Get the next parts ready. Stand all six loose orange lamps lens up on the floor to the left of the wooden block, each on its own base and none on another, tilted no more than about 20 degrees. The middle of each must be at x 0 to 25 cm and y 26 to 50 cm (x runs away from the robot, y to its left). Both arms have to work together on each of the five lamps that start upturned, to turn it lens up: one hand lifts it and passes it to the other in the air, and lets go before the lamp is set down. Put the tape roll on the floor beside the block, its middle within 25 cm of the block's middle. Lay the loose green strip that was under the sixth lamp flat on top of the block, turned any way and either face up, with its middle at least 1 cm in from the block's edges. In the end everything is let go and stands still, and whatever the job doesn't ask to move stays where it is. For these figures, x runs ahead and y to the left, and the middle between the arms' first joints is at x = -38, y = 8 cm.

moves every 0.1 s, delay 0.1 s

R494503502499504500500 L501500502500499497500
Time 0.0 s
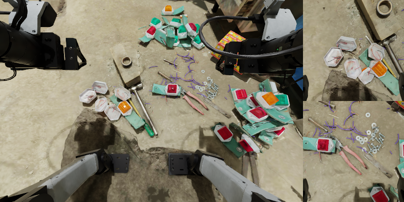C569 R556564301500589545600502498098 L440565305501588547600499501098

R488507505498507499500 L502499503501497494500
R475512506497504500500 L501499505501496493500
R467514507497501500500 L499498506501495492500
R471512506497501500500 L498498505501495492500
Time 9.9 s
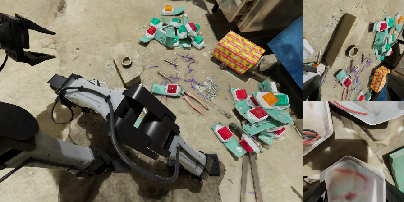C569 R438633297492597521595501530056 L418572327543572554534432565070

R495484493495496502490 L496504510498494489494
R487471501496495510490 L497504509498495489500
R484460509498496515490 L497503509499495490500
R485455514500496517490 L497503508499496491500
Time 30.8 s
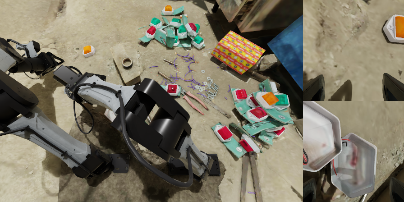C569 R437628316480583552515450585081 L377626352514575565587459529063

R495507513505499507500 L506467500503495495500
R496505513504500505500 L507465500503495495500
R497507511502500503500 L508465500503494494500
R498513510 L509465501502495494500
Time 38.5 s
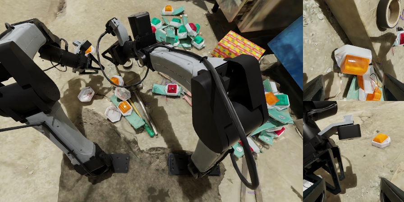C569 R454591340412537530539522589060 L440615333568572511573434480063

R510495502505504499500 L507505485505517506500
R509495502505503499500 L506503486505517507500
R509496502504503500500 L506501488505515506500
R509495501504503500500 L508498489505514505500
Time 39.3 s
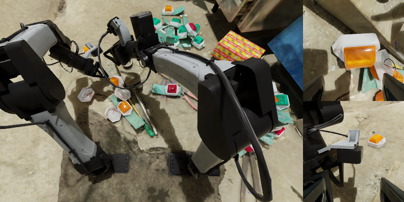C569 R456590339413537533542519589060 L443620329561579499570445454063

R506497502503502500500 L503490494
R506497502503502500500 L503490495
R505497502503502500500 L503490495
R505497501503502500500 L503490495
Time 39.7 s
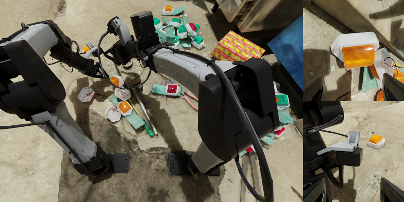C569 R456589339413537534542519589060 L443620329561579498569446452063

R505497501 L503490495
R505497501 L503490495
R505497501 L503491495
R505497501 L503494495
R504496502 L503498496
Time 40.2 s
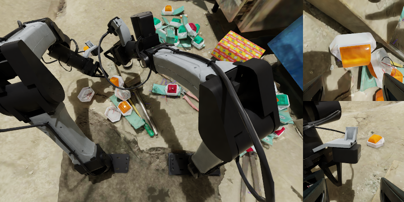C569 R457590339414537534543518589060 L444618329561580500569447451063

R503497502 L502501497
R502498502 L501502498
L501502498
L501501498
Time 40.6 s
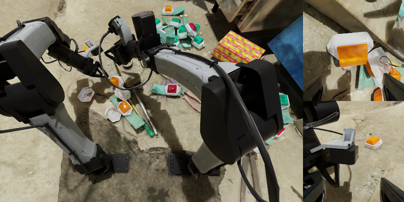C569 R458589340414536536544516588060 L444617328561579499569447451063

L501501499
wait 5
R501499501502502500500 L499506506501496502500
R502498503504503499500 L497511513503493505500
R503497502505504499500 L503518513504492506500
R503496500506505498500 L507521513506493506500
R503496497506505498500 L511520509506495504500
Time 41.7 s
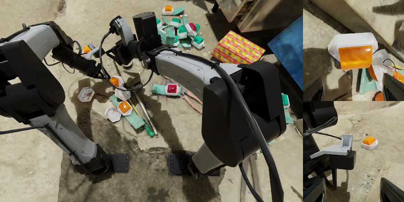C569 R459588340415536540547513587060 L446621328559581500571448453063

R503496496507505498500 L511518508505496503500
R502496496507505498500 L508516510504496503500
R500497494507504498500 L506514511504497502500
R499497493507504498500 L505512509503498502500
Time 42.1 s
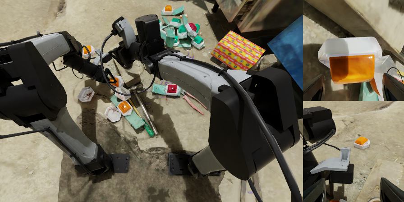C569 R462588339419535547552507585060 L451627327557582501573449454063

R500497492508505498500 L505512506502498501500
R501497492508505498500 L504510504
R501496492508505498500 L503508504
R501495493508506498500 L501504506
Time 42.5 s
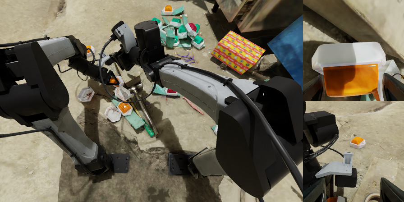C569 R463588336422534553556500583060 L453631326557582500573449454063

R501496493508506498500 L499502507502498501500
R501496493508506498500 L498500507502498501460
R501497493508506498500 L498500507502499501460
R502497493508506498500 L499499507503499500460
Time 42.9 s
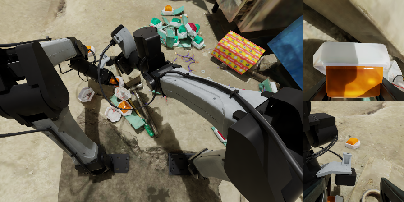C569 R465587333426532559560493579060 L453631326557582500573449455044

R501497493508506498500 L499500507503499500460
R501496493509506498500 L498495500501500500460
R501496493509507498500 L497491493498501499460
R501497493509507498500 L493484492498498499490
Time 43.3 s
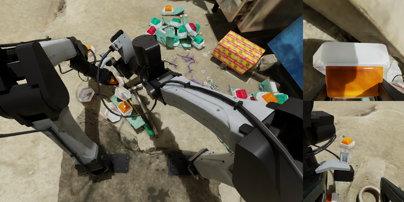C569 R466587330430530565564485575060 L453631325557582500573449455043

R500497494508507499500 L489477494498495500490
R499496495509507499500 L483473501498490501490
R498497495509508499500 L478472506497485501490
R495498495509508499500 L476475511497482502490
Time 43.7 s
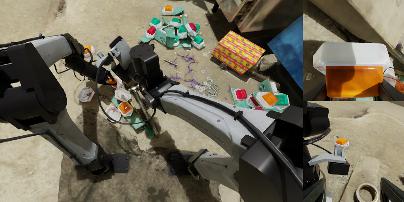C569 R466587328435526571568478570060 L451626323557582499574448459043

R494498495508508499500 L475477513496480502490
R492499496508508499500 L476478514496478503490
R490502497508508499500 L476477516495476503490
R487506499508508499500 L478478515495474503490
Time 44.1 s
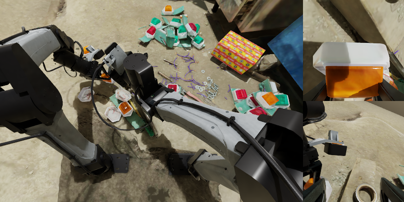C569 R464586325440521577571471564060 L445620327555583506581448474042

R484512500507508498500 L478478516494473503490
R482519502505508497500 L480478515494472504490
R481520501505507496500 L480477515494471504490
R480518502505507497500 L481477514494471504490
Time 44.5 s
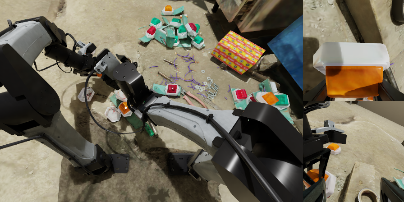C569 R460588324445517582574465557060 L441615330550586512586450496042

R478515502506507498500 L481477514495470503490
R476512503506507499500 L482478513495471503490
R475509503506506499500 L483479512495471503490
R476508503505505500500 L484480512496473503490
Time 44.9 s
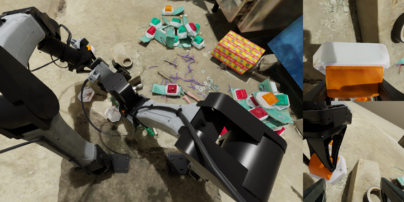C569 R454595323450516585575459552060 L438610333544588517586453521042

R479508503505505500500 L486481512497476503490
R482508502503504500500 L489484511499480502490
R484509502502503499500 L491486510500485502490
R486508501 L492487509502489502490
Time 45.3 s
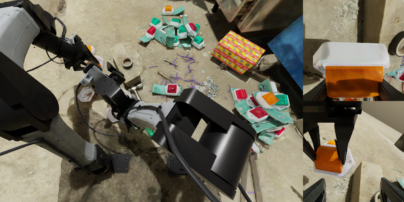C569 R449597323452514587576456548060 L436606334539590520581456539042

R486508501 L492487510503492503490
R486511500 L492487510504494503490
R486511500 L493488510504495503490
R486511500500499499500 L494488509504496503490
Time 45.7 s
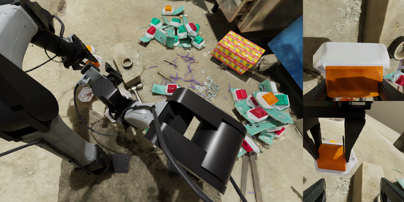C569 R447598323454513588576455547060 L435605334537590521578457546042

R486510500 L495488508504496503490
R488508500 L496488508505497503490
R488507499 L496489509505497502490
R490507499 L495491509505497502490
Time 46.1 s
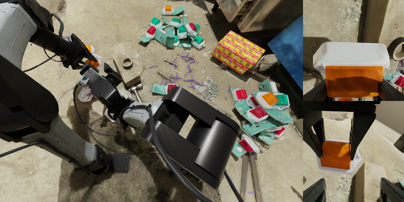C569 R446599324454513588576454547060 L435604334536591521578458547042

R490507499 L495493509504497502490
R490507500 L495493509504498502490
R490507500 L495493509504498502490
R490507500 L495493509504498502490
R491507500 L495493509504498502490
R491508499 L495493509504498502490
R491508499 L495493509505498502490
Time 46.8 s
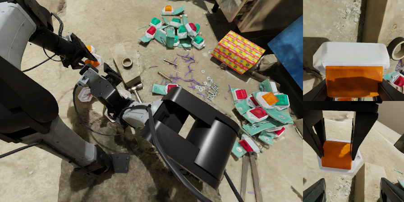C569 R446599324454513588576454547060 L435604334536591522578458547042

R491508499 L495494508504498502490
R491508499 L496496507503498502490
R491508499 L496496506503499502490
R492507499 L496496506503499502490
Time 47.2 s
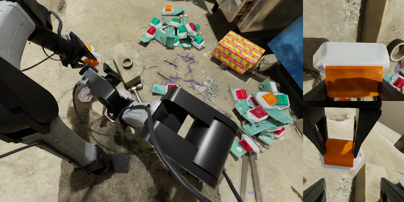C569 R445599324453513588576454547060 L434603335535591523577458547042

R494504500 L497496506503499501490
R494504500 L497497506503499501490
R495504500 L497497506503499501490
R495504500 L497497506503499501490
R495504500 L497497505503499501490
R495504500 L497497506503499501490
R495504500 L498497505
R495504500 L498497504
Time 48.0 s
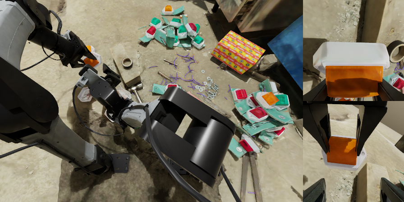C569 R445600323453513587575454547060 L434603335535591524577458547042

R497503500 L498497504
L498497504
L498497504
L498497504
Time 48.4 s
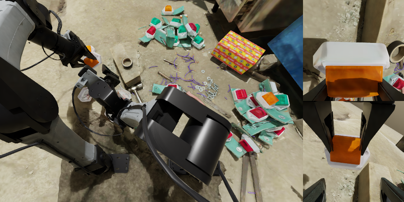C569 R444601323453513587575454547060 L434603336535591524577458547042

R494492500504497504536 L502497497498497498490
R489485499507493508536 L506497491493493494490
R488489502509492510519 L507498489492493494490
R489494505510491510500 L508498488492493493490
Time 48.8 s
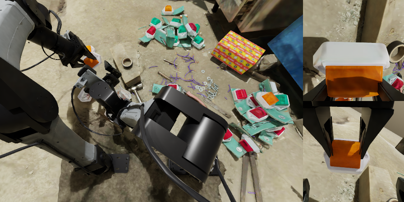C569 R442600323451509587576455547096 L434602335535591523575458551042

R491507511507493506500 L507500491494495494490
R493514514504495502500 L506499494496497495490
R496510513502497501500 L505500496497498496490
R494503512501497501500 L504500497498499497490
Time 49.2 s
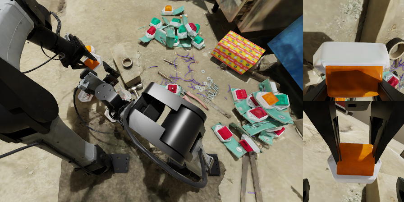C569 R439604326447502585576456549096 L436602333537591520572458556042

R492499512 L503499498498499497490
R491498515 L503500498
R493501515 L503500498
R495506512 L503501498
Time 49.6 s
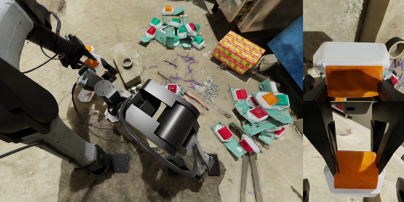C569 R437602330446499584577458549096 L436602333537591520571458557042

R496507510499499497500 L503501498
R496508509499499497500 L503501498
R496508510499499497500 L503501498
R498508508499499497500 L503501499
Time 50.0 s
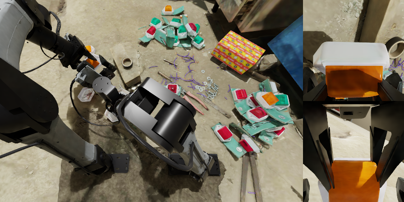C569 R435601332446497584577458548096 L436602333537591519571459557042

R499508508498499497500 L503501499
R500507506498499497500 L503501499
R500508506498499497500 L503501499
R500508504498499497500 L503501499
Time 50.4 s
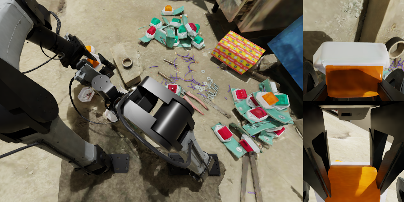C569 R434601334446497584577458547096 L436601333538591519571458557042

R501509504498499497500 L503502499
R501510503498499497500 L502502499
R501509503498499497460 L501503499
R501509503498499497460 L500503499
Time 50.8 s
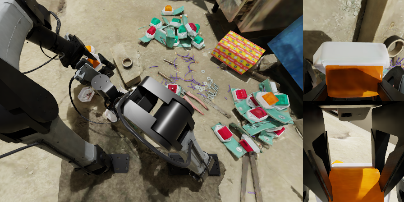C569 R434601334447497584578458547087 L436601332539590519570458557042

R501509503498499497460 L500503499
R503508504499500497460 L500503498499500500463
R502509504499500497460 L500504498498499500463
R502509504499500496460 L499504498498499500463
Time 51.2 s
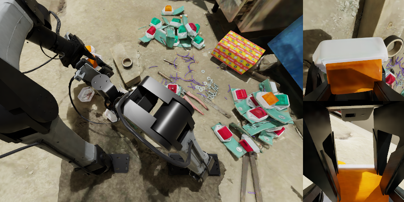C569 R434601334445497584577459549064 L437601333539590520571457556038

R502509503499500496490 L499504497
R502509503499500496490 L499504497
R502509503499500496490 L499504497
R502509503499500496490 L499504497
R502509503499500496490 L499504497
R502509503499500496490 L499504497
R502509503499500496490 L499504496
R502509502499500496490 L499504496
R502509502499501496490 L499504496497499500490
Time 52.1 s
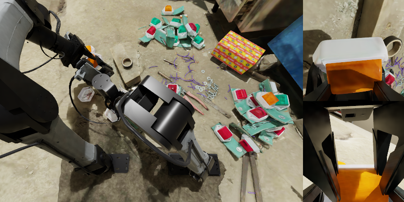C569 R434601335445496583577459549063 L437601333540589521570456556038

R502509502499501496490 L499504496497499500490
R502509502499501496490 L499504495497499500490
R502509502499501496490 L499504495497499500490
R501509501499500496460 L500504496497499500464
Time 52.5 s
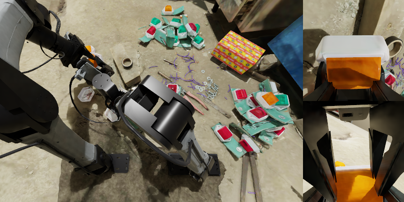C569 R434601335445497584577458548040 L436601333539590521571457556019

R499507498499499498475 L501504497
R499500498499499501481 L500503498
R497499496499499501492 L502503499
R500500500500500500492 L500500500500500500500
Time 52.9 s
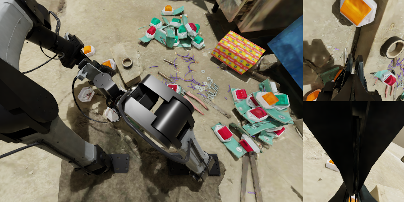C569 R435603336446499584576456548009 L436601333538590520570458557000

R500500500500500500492
hold
R499500498
R499500498500500500537
R499500499500500500537
R499499499500500501527
R499497499
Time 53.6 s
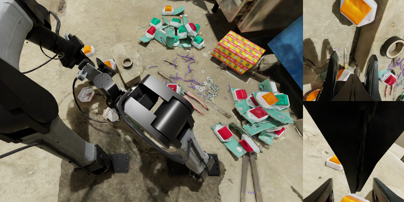C569 R435604336446501584575454548044 L436601332538590519570458557000

R499494498
R499493498500500503500
R499493499500500503500
R504489495501500504500
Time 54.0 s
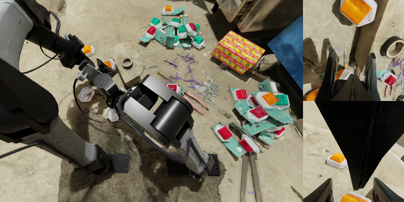C569 R435605336446502584574454549045 L436601332538590519570458557000

R508484490502501506500
R508482479501497507500 L497495506504501501500
R507478471501493508500 L494491511508502502500
R507470472500490511506 L492490515512503502514
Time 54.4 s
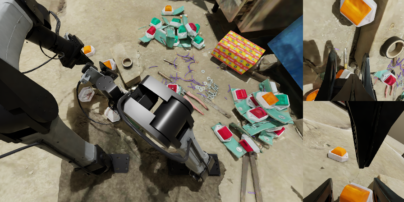C569 R438610334446505584573453550045 L436601333538590520570458557000

R505463474500488514507 L492492517515505503511
R508463482498486516510 L492496517518506503518
R511467488496485516507 L490500515520506504509
R514470495495483517510 L490504514523506504516
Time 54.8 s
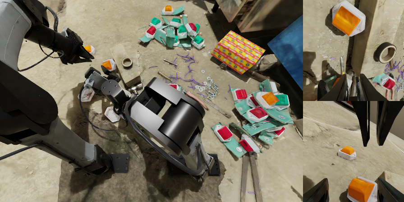C569 R440608328438507578569457558055 L435600337538588529573453549017

R516470499494482517507 L489506516525507505511
R514469499493480517511 L489508519528507506517
R512468496493478517507 L489508521530508507512
R510467495493476517510 L490508521531508508517
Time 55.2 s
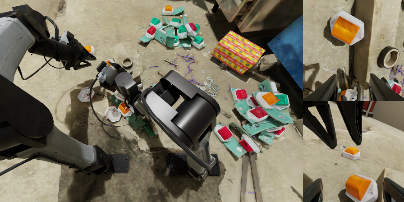C569 R446607331428507569565469570069 L434604337539583541576446537038

R510469494493475516507 L490506522533507509511
R509469494492475515511 L491505521533507509516
R507467495493475515507 L492504520534507510511
R504465497494476515500 L493502518533507510506
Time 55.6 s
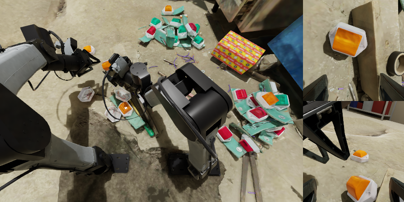C569 R452605334417505555554483583082 L434612339538573556579442521059

R502467498494476514500 L496501516533507511500
R502475498494477511500 L497498514532506511500
R501483499494479509500 L498497512532506511500
R501487500495484507500 L498495509528505511500
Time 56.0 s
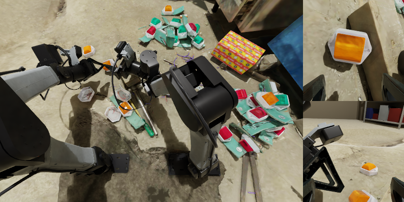C569 R454598338408497539539493592083 L435618340539561569582443504062

R501487501497488506500 L497493508523504510500
R501486501498492505500 L497492507519503508500
R500487499499494504500 L496491506515502507500
R500489499500496503500 L497496503510502505500
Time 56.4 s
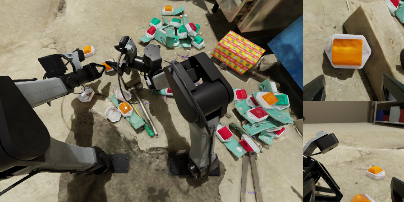C569 R455597340405494531531497595083 L436620341538552576585447494062

R500491498500497503500 L497500501507501504500
R501492500500498503500 L498504498505501503500
R501492501500499503500 L498508496503501502500
R501490501 L498508496
